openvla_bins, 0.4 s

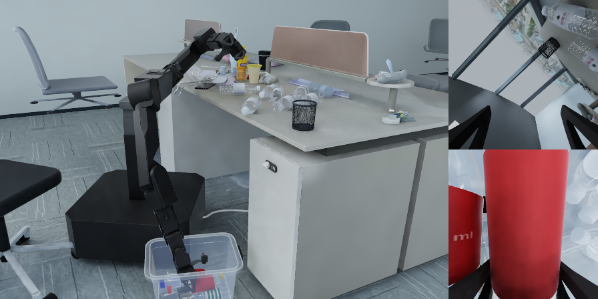R -138 572 1646, 31 94 14, 29 5 -96, 58. L 61 -459 1830, 27 48 -83, 61 59 54, 81. Camera 1184, 0 -94 -34

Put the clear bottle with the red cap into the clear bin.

128 128 128 128 128 128 119 128 128 128 128 128 128 211
